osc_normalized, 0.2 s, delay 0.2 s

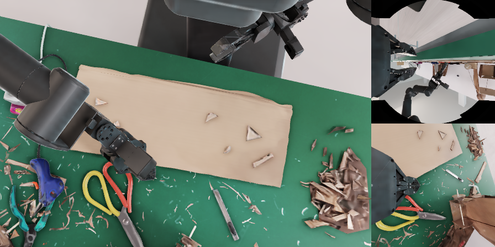R 308 -69 17, 24 44 -86, 89 -46 1, 0. L -34 23 7, 74 -67 0, 0 0 100, 43. Camera 349 33 983, -19 -4 -98, -23 97 0

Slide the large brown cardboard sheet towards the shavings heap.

[-0.065, 0.006, 0.005, 0.000, 0.000, 0.000, 1.00, 0.000, 0.000, 0.000, 0.000, 0.000, 0.000, 0.18]
